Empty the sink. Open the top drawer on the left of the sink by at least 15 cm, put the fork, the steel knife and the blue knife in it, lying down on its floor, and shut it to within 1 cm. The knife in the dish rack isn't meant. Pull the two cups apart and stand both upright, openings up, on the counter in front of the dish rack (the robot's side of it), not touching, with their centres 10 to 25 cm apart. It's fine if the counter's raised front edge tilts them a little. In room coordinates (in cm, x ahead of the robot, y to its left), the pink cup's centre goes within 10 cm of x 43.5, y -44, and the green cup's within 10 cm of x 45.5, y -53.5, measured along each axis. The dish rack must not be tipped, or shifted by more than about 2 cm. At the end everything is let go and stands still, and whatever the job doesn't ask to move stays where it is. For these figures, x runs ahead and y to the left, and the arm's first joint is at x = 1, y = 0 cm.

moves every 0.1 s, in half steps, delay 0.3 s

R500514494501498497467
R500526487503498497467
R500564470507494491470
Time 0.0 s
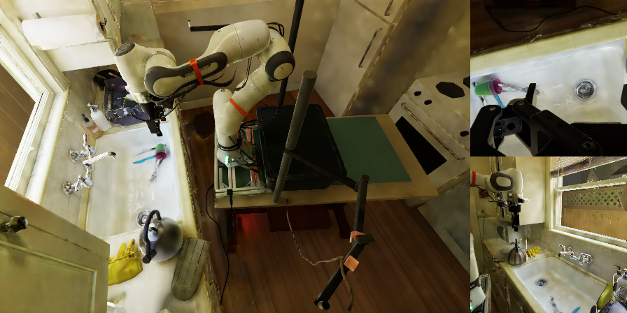C554 R421675411508600497504497400088e532607443

R499598454512490487481
R501632436517488481491
R500654423518488479500
R508664414518488479500
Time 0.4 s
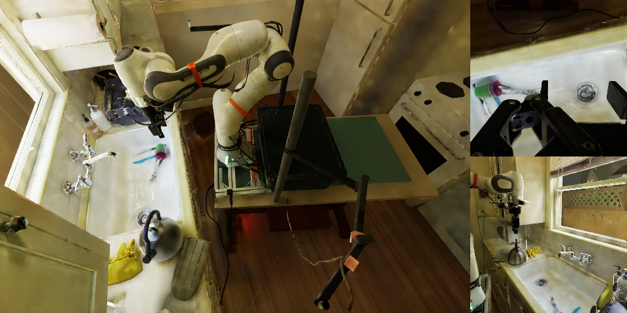C554 R421681409510599501507500400055e527604442

R512664409518490479500
R525658402517490481500
R535652396516490484500
R550642389513490489500
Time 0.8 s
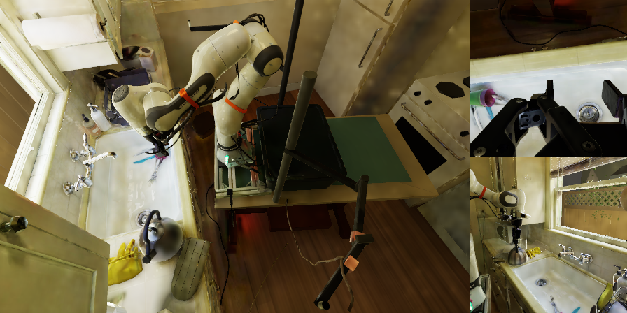C554 R422704398519597512515509402055e512598437

R559632386511490496500
R572614381508490504500
R584600377505492509500
R595584373501492515500
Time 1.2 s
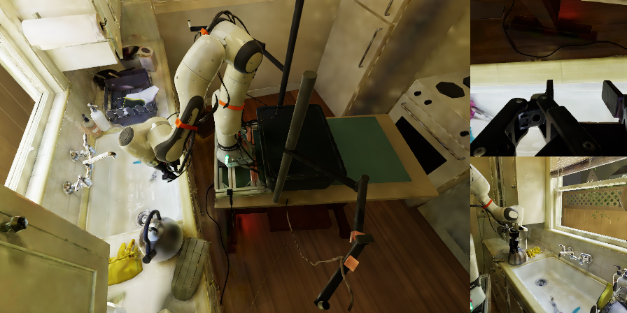C554 R430727384523595520522515404055e493595430

R603572370496494518500
R605562365493496524500
R606554363490498525500
R606546356484498527500
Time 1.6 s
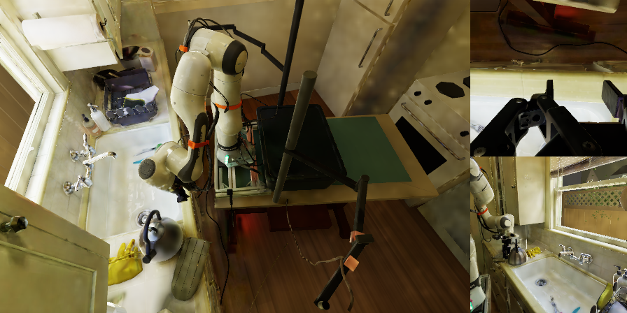C554 R442740368517596523526518405055e481595424

R607542352482500528500
R606536350478500529500
R605532346477502531500
R601530343475502532500
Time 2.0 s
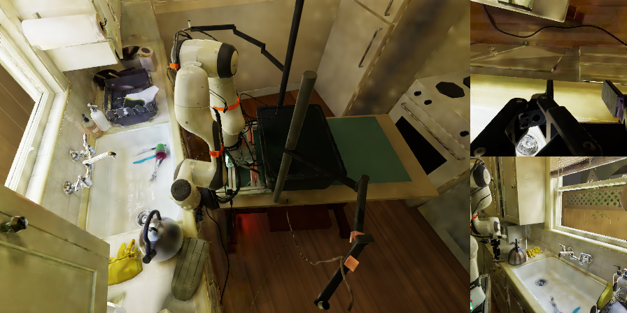C554 R461748346499599516528516405055e473599414

R599528342474502535500
R588538341476502534500
R579548340477504536500
R556574347480504533500
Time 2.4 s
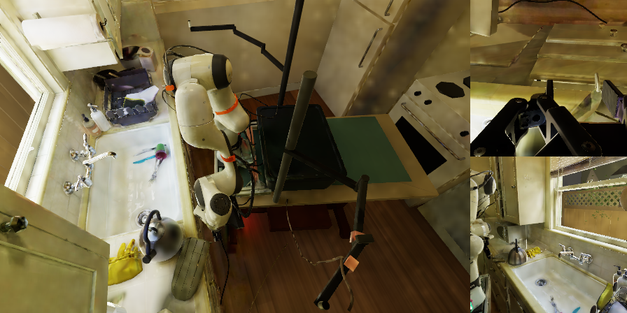C554 R478751324482598503528508404055e470606401

R535596354483504529500
R509614376488504521500
R490624393493504515500
R474616416495504510500
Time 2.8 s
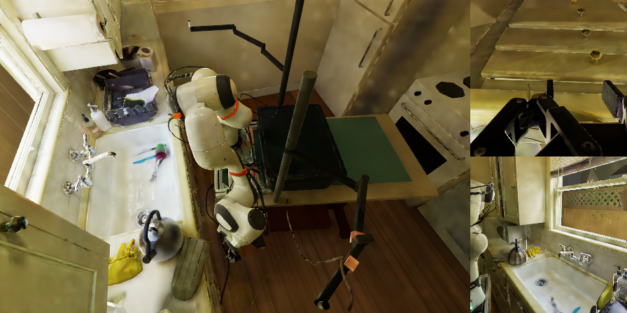C554 R491758303466594491529501404055e473617385

R469604430496504508500
R472582444498504507500
R477566453498504505500
R485544463496502506500
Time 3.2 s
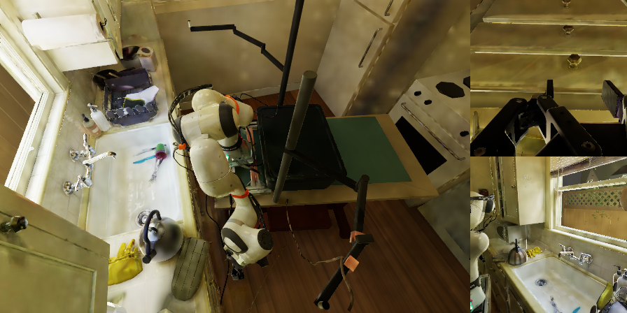C554 R490775292462592489528500404055e475632372

R487528471496500506500
R492514477496500506500
R494504483
R495500487
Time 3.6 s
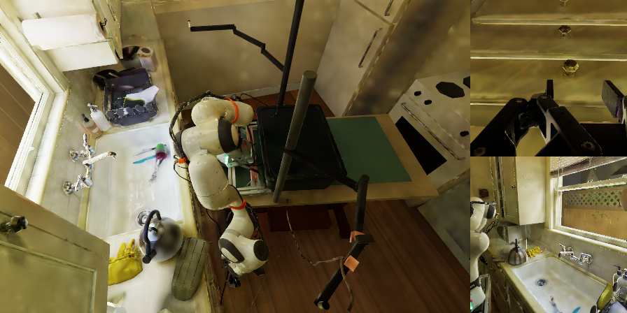C554 R487784288461592490527501404055e474640367

R494498489
R493498492
R493500492
R494500494
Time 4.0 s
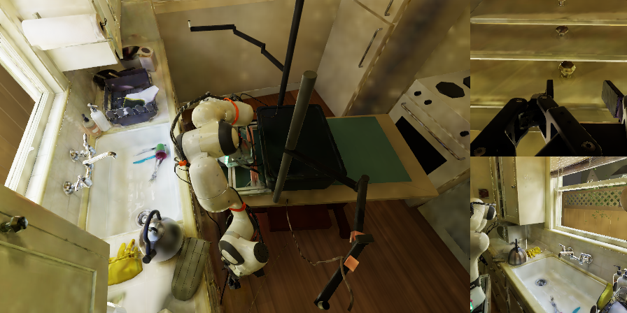C554 R487785287461592489527500404055e475642366

R497500497
hold
hold
hold
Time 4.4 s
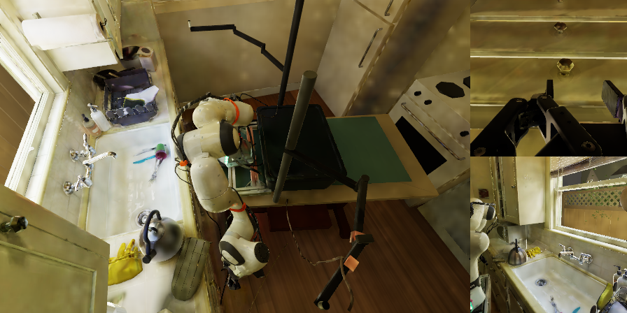C554 R487785286460591488527499404055e475642366

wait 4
R493510498
R489522498
R472554493
R460582489
R454600484
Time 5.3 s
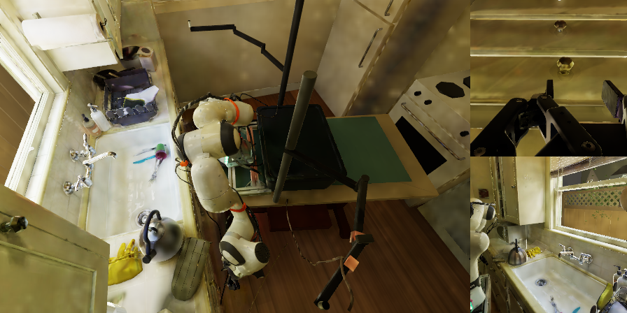C554 R486785286459590488527500404055e476643366

R455610480
R462602477500500494500
R470592475498500494500
R479574476498498494500
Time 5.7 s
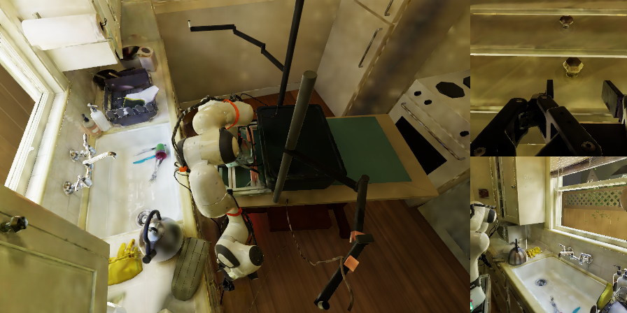C554 R478797286457590489527501404055e474651363

R483560476498498494500
R491542480498496494500
R494530483498496494500
R499518485498496494500
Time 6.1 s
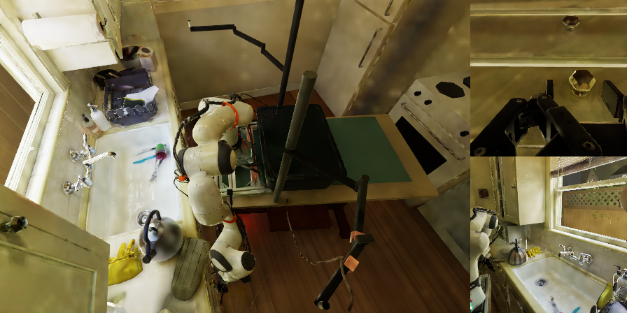C554 R473808284457590490525501403055e473661361

R502510489500496494500
R506504492501494496500
R506502494501494496500
R507502495501494496500
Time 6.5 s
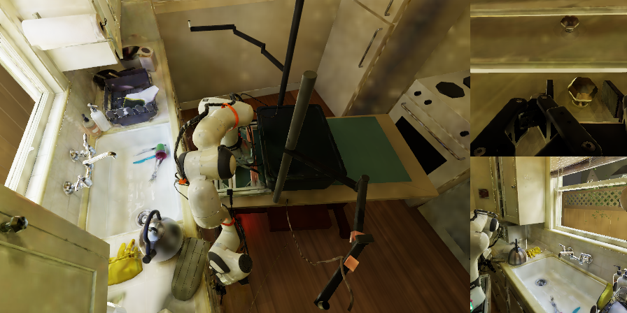C554 R471812283458590490524500403055e472665360

R507502495501494496500
R503502497501496496500
hold
hold
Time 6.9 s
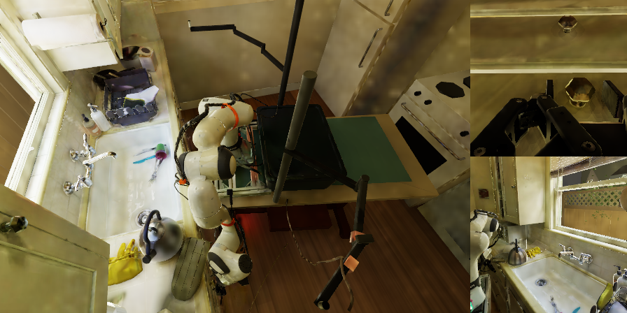C554 R472812282458590489525500403055e472666360

R499502503501500497460
R501502502501500497460
R501502502501500497460
R501500502502502499460
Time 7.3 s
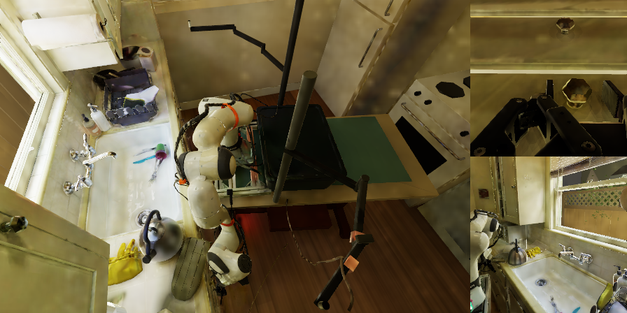C554 R472813282459591488527499404051e472666360

R501500502500502500468
R500500500500500500500
hold
R500500500500500500514
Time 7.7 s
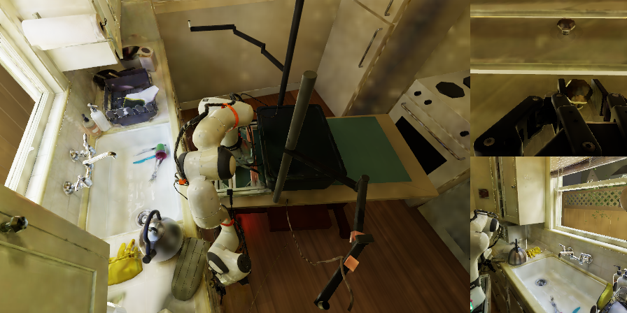C554 R472813282460591488527500404031e472666360

hold
R514500504500500500469
R526500508500500500462
R561500517500500500460
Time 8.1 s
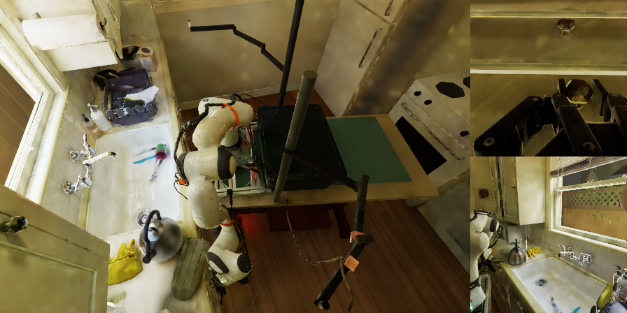C554 R472813282460591488527500404034e472666360

R594498526500500500469
R632498536500500500469
R660498545500500500469
R677498550
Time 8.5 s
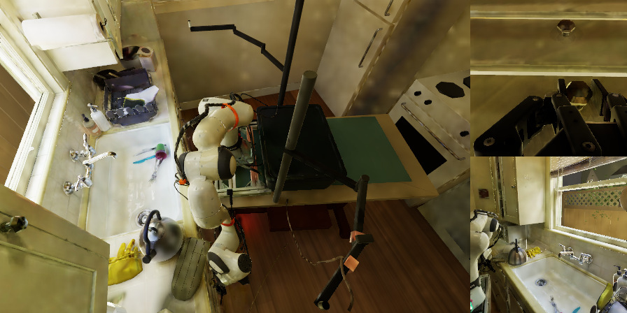C554 R474813282459591488527500404031e474666360

R681498550
R676498548
R667498545
R653498541
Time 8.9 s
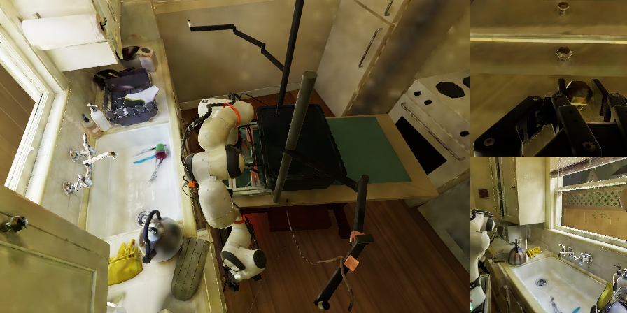C554 R489813287458590489528501404031e481665359

R643498538
R625498534
R611498531
R589498524
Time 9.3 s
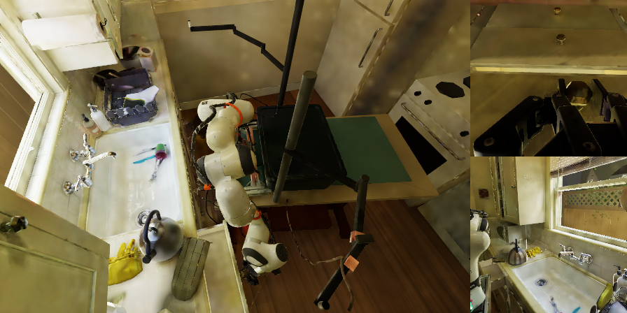C554 R511813293459591489528501404031e491664359

R575498520
R556498514
R545498512
R532498508
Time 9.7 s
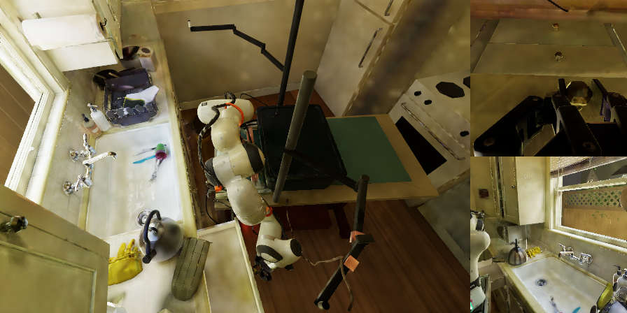C554 R527813297460591488529500404031e498665360

R525498506
R521498505
R520498503
R520498503
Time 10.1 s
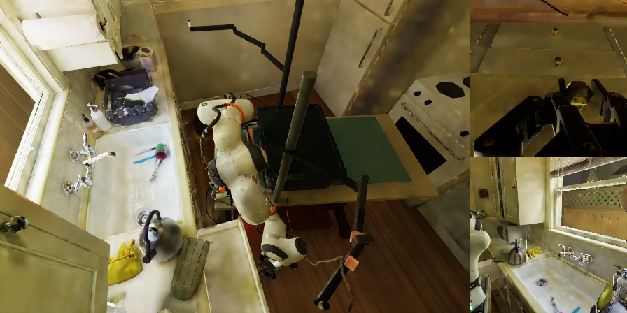C554 R530813298460591488529500404031e500666360

R518498504
R516498503
R509498501
hold
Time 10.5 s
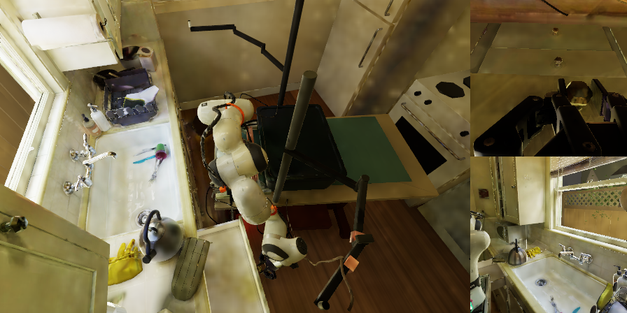C554 R531813299460591488529501404031e501666360

R497498497
R492498496
R492498496
R492498496
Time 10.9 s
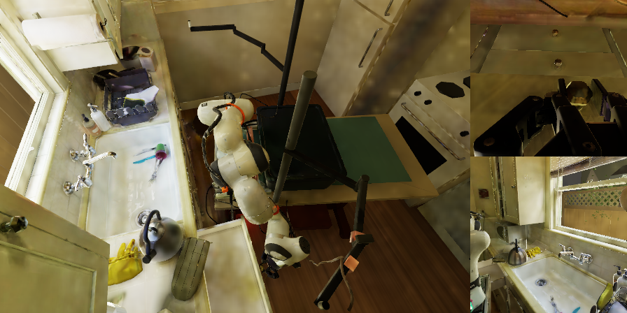C554 R533813299459591488529501404031e502666360

R492498496
R492498496
R493498498
R493498498
R493498498
R493498498
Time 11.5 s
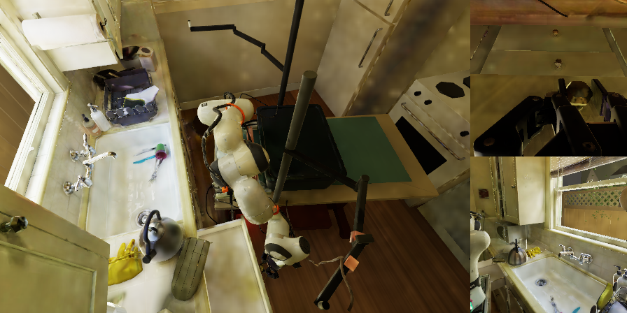C554 R533813299459591488528500404031e502666360

R495498498
R495498498
R495498498
R495498498
R495498498
R495498498
R495498498
R497498497
R497498499
hold
R497498499500500500514
R497496499500500500512
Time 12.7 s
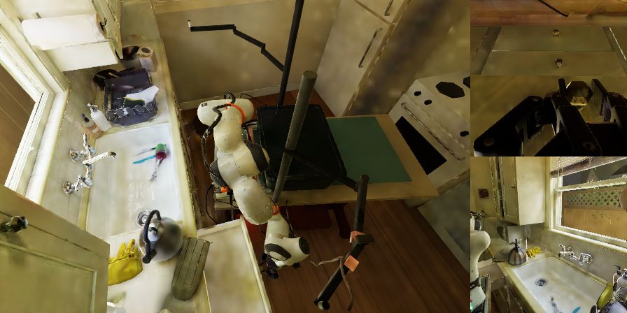C554 R533813299459591489526500404031e502666360

R497482499500500500512
R501470504502496499505
R505430513
R505390520503494501500
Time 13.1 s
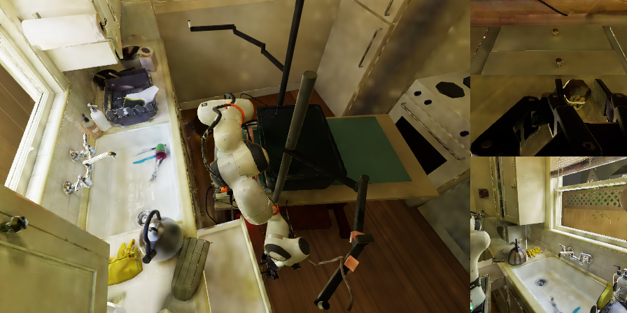C554 R532812297459591488525499403043e502665360

R479352531503492501500
R448330546505492502500
R413328567508492504500
R391334581510490503500
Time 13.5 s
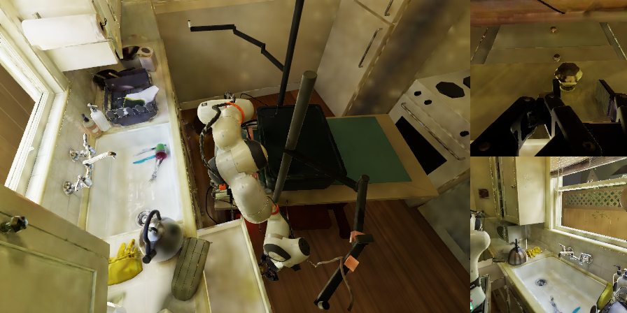C554 R532803295460591487523496403043e499657362

R380344593511488502500
R380354600513488500500e441332610
R378368611515486495500e445344621
R379376619518486491500
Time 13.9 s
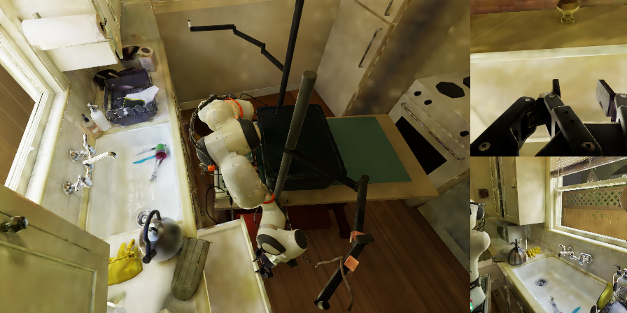C554 R518779298460591488521496402043e490636369

R375394631523484488500
R373410638526484484500
R374432647531484480500
R376448652534482477500
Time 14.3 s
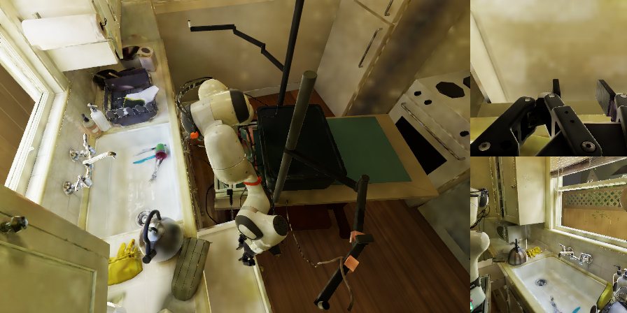C554 R498761309464593494521502402043e481617384

R381464655536480475500
R385474653535480473500
R386482653531476474500
R389488648527474475500
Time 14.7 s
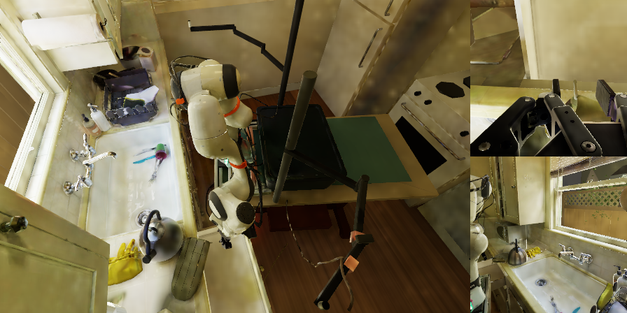C554 R476753328475596509523515404043e475605400

R389492648521470480500
R388494646517466481500
R388496644511464483500
R387496642507462485500
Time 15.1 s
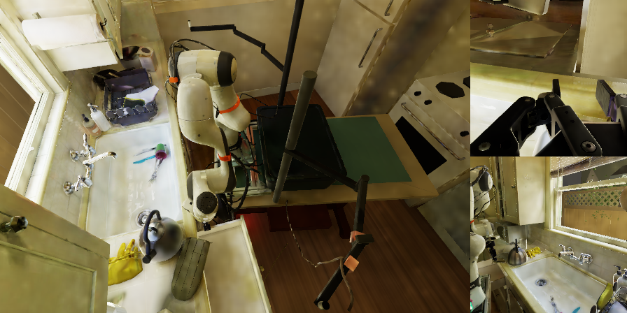C554 R456751348487597522531525408043e472600411

R389498641502458487500
R389500641500456487500
R389502641496452489500
R386504640495450491500
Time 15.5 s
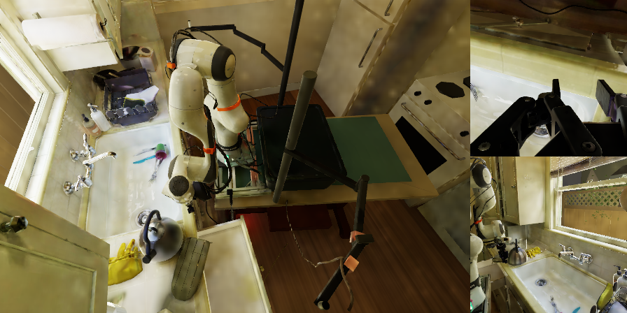C554 R436751368492597525543526414043e472598419

R387506637493450492500
R389508635493450492500
R389514630493450492500
R390520628493448492500
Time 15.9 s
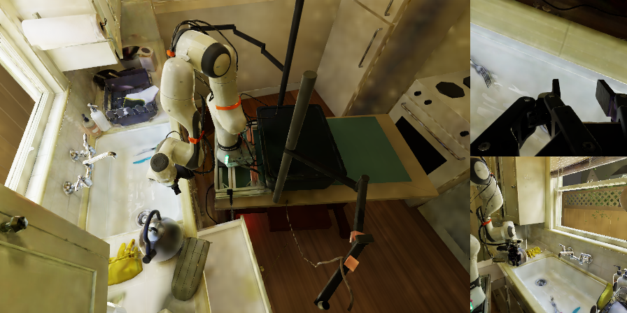C554 R416752389493598520558520421043e469597426

R391538623492448490500
R389554618493446487500
R389578612493448487500
R388596603493448486500
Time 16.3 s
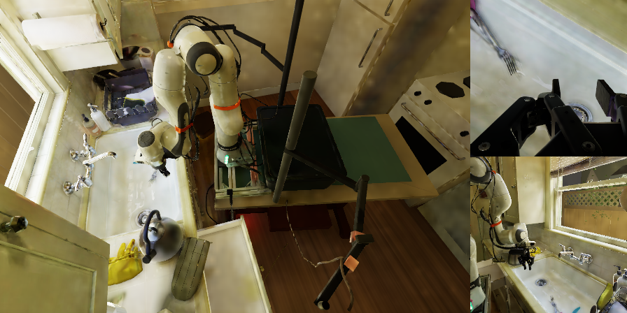C554 R398753410492599513572515433043e462598432

R397614592491448486500
R403628579491450486500
R417632559490452489500
R426632543490456489500
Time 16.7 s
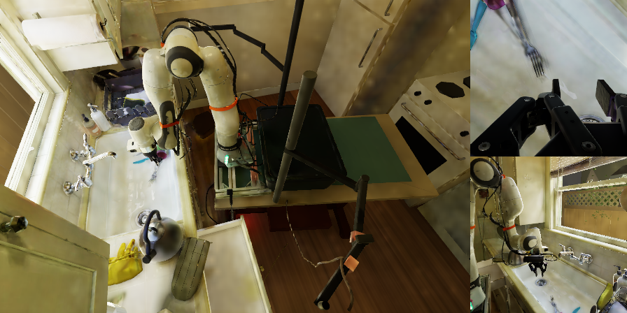C554 R381761429494599509585509448043e448604437

R440622528490462491500
R447610517491464493500
R458592508492468494500
R465578504492470496500
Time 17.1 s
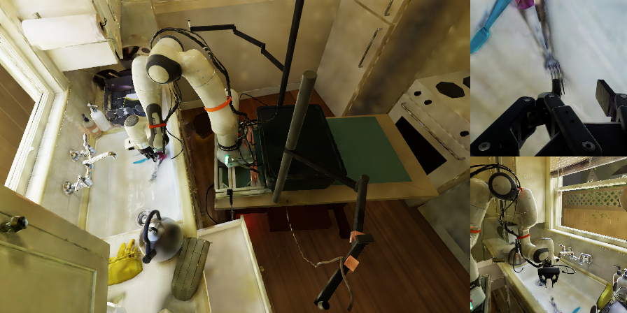C554 R371775441498600505592504460043e432615445

R475558496494474496500
R484544491495478498500
R493528486497482497500
R498518482497484497500
